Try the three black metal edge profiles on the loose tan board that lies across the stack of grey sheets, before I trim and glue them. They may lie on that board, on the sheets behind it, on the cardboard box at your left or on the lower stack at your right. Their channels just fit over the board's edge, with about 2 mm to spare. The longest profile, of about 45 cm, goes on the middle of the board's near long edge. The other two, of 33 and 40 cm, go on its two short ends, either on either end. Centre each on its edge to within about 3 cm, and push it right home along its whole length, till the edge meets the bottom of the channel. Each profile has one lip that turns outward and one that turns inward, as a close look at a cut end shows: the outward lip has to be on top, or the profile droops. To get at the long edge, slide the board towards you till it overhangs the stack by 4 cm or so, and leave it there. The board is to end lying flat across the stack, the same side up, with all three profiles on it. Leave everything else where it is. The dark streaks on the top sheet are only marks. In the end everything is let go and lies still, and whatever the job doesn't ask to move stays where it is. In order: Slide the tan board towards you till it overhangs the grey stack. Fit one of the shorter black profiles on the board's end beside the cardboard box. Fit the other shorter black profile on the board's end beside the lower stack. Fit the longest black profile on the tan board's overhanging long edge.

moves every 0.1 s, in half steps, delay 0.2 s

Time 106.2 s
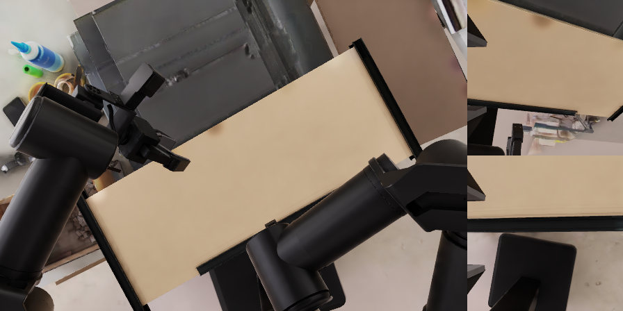C592 R522704201501600499548498412069e566611244 L469682250562573469551434445065e423619194

hold
hold
hold
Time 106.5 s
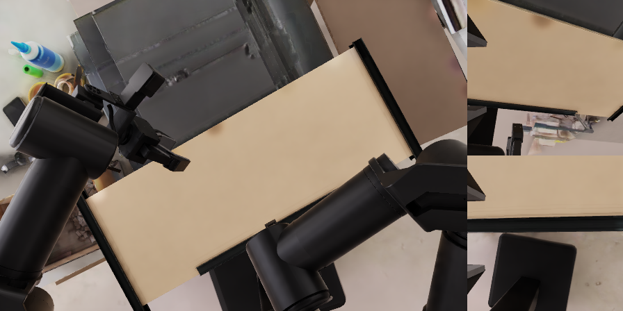C592 R522704201501600499548498412069e566611244 L469682250562573469551434445065e423619194

done
